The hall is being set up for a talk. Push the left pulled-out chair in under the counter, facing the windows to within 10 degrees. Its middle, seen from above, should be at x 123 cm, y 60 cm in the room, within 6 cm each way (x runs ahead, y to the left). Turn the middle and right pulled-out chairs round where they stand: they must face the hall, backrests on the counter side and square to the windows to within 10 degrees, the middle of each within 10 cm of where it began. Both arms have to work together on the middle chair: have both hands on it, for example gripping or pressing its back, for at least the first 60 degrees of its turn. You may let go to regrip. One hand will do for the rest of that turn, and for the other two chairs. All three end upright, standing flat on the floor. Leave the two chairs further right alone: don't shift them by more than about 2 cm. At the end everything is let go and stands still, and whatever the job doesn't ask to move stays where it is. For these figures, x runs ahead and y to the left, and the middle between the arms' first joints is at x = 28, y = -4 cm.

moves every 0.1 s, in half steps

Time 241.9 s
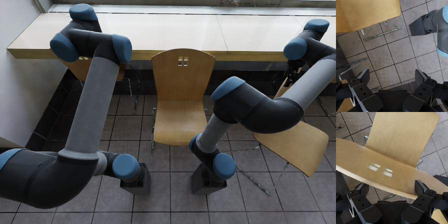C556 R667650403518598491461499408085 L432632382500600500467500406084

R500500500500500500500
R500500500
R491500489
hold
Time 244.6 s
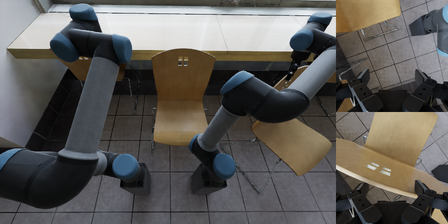C556 R675650413515598487441499419085 L432632382500600500467500406084

R513498513500508498500
R515498513500508498500
R500500500500500500500
R500500500
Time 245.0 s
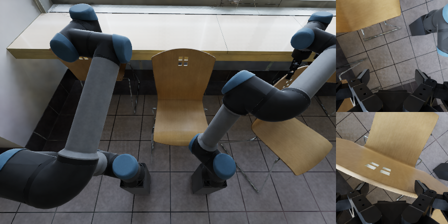C556 R676649414515598487439499421085 L432632382500600500467500406084

R491502491
hold
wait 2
R504500502
R506500504500504500500
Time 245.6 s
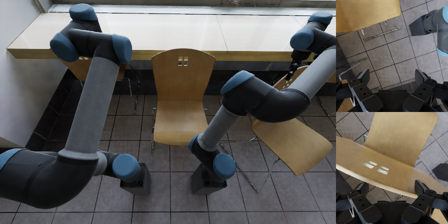C556 R676649414515598487440499420085 L432632382500600500467500406084

R510500507500506500500
R511500509500508500500
R513500511500508500500
R513498511500508500500
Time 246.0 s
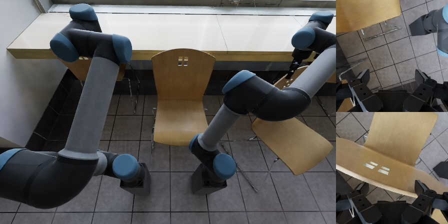C556 R677649415515598487437499422085 L432632382500600500467500406084

R500500500500500500500
R500500500
R492500493
hold
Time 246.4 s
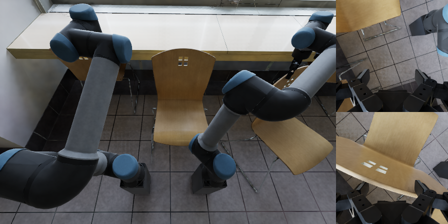C556 R677649415515598487437499422085 L432632382500600500467500406084

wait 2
R502498502
R506498504500504500500
R510498507500506500500
R511500509500508500500
R511500511500508500500
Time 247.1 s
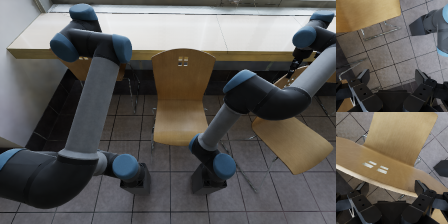C556 R678649416514598486434499425085 L432632382500600500467500406084

R513500511500508500500
R513500511500508500500
R513500511500508500500
R513500511500510500500
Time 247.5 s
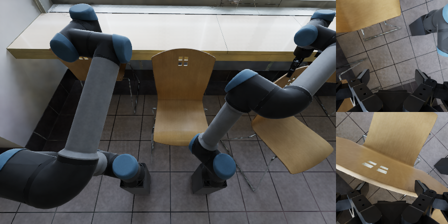C556 R680649418513598485431499428085 L432632382500600500467500406084

R515498511500510500500
R515498509500510500500
R515500509500508500500
R515500509500508500500
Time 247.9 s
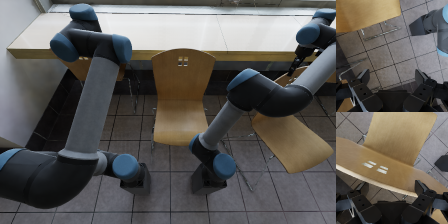C556 R683649420512598485428498431085 L432632382500600500467500406084

R515498509500508500500
R515498509500510500500
R517500509500510498500
R517500509500510498500
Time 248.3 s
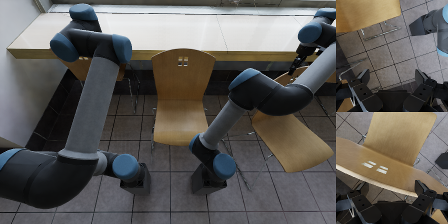C556 R685649421512598484425498434085 L432632382500600500467500406084

R517498509500510498500
R500500500500500500500
R500500500
R479500489500494502500
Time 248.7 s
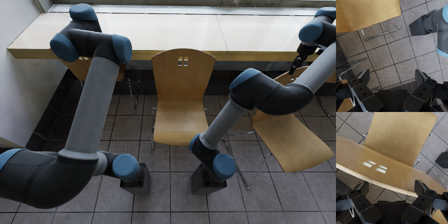C556 R685649421512598484424498435085 L432632382500600500467500406084

R485502491
R492498495
hold
hold
R500498500500488500500
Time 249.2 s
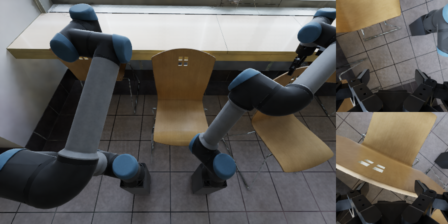C556 R684649421512598484425498434085 L432632382500600500467500406084

R500498500500476500500
R488504497498462496500
R476510494499454492500
R461516485499460488500
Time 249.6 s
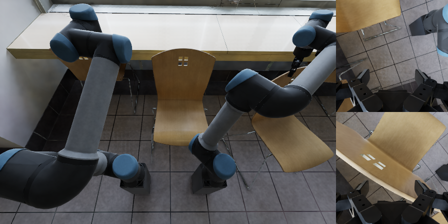C556 R682650420518597486441500419085 L432632382500600500467500406084

R455518481499472490500
R453518481501494490500
R461516483505506490500
R477510490507516492500
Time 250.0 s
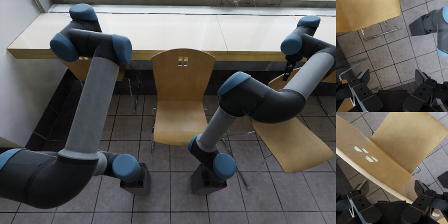C556 R675653416525596488445504417085 L432632382500600500467500406084

R488504497506518494500
R496500502504518498500
R496500502504516498500
R498500502504514498500
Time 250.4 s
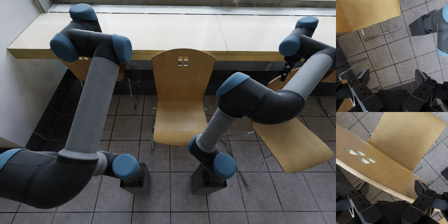C556 R674653416526596488436508424085 L432632382500600500467500406084

R498500502504512498500
R502500504502508500500
R504500506500506500500
R507502511500506500500
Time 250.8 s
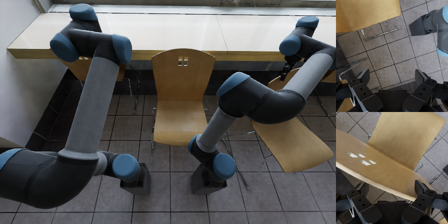C556 R675653417526596488432509428085 L432632382500600500467500406084

R509502511
R509500511500506500500
R509498511
R511498513500506502500
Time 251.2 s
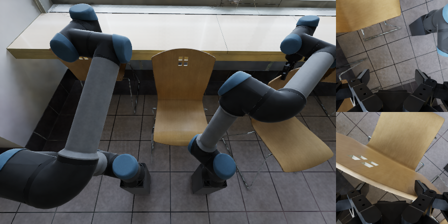C556 R676653418526596487429509430085 L432632382500600500467500406084

R511498515500506502500
R513498515502508500500
R513498515502508500500
R515500517502508500500
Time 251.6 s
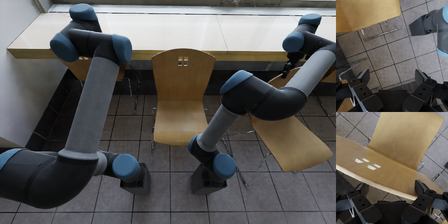C556 R679652420525596486426510434085 L432632382500600500467500406084

R515500517500508502500
R515500515500508500500
R517500513500508500500
R500500500500500500500
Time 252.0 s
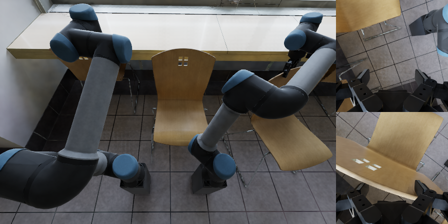C556 R680652421524596485424509436085 L432632382500600500467500406084

R500500500
hold
hold
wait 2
R500498502500498504500
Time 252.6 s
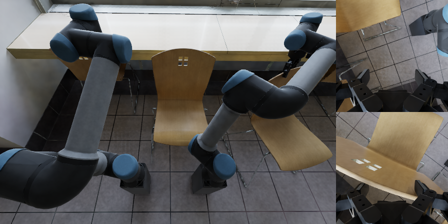C556 R680652421524596485424509436085 L432632382500600500467500406084

R502498506502496506500
R505496510502494506500
R509498513
R513498515502500502500
